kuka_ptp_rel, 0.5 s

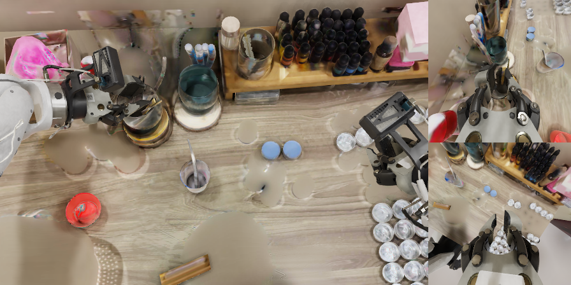R joints -12 -6 6 -120 -10 3 39, 428 -265 232, 53 37 -76, 57 -82 0, 15. L joints 19 -67 4 -31 55 -48 34, 573 117 128, 27 -85 -45, -96 -26 -9, 15. Camera 188 -6 1032, 31 -1 -95, -3 -100 0

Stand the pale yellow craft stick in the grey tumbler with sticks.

R: GRIP(14.4)
L: PTP_REL {A1 -3.33, A2 8.16, A3 -3.74, A4 -17.05, A5 -8.61, A6 1.52, A7 -14.78}
L: GRIP(14.0)
